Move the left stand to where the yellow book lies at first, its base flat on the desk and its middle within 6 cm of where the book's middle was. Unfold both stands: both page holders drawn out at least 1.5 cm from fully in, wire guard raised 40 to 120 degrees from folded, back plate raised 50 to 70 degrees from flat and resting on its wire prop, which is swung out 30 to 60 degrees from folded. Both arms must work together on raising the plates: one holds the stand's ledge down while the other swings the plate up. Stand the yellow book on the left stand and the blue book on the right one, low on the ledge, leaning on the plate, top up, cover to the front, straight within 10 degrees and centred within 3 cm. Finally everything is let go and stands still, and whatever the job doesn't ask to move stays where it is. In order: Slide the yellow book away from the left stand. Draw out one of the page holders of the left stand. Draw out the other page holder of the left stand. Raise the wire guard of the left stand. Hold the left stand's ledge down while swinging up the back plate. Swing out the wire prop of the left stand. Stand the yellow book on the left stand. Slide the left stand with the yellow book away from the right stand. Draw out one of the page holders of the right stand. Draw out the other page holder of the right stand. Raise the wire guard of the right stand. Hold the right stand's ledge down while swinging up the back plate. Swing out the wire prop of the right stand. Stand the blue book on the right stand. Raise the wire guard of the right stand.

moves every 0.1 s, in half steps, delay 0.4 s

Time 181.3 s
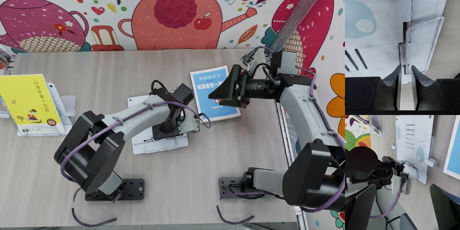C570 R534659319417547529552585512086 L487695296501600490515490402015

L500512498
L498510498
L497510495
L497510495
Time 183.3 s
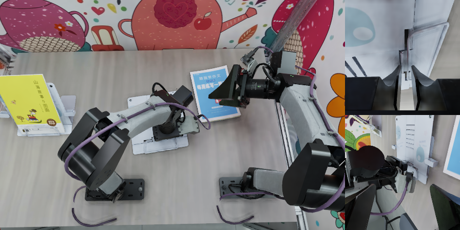C570 R534659319417547529552585512086 L487698296501599490515490402006

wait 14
L498500500506500503498
L498496500512500504498
L496490499522500505498
L496486499531500506498
L496480497539500508498
L496474497543500508498
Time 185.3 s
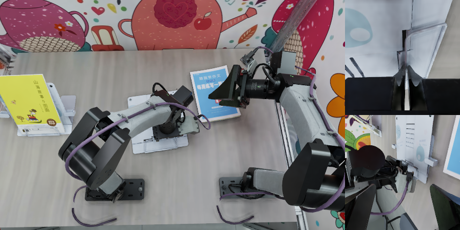C570 R534659319417547528552585512086 L487698296501599490515490402003

L496470497550498507498
L498466502554496506498
L499464504558494504498
L499464506558492504498
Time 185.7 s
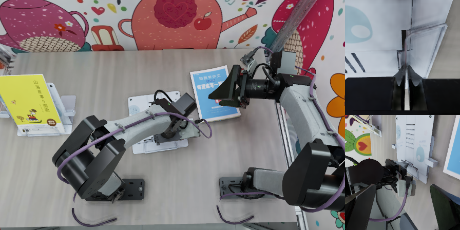C570 R534659319417547528552585512086 L487697294497600505513505401003

L499462506560492502498
L501462506560492502498
L500464502560492502498
L500464502561492500498
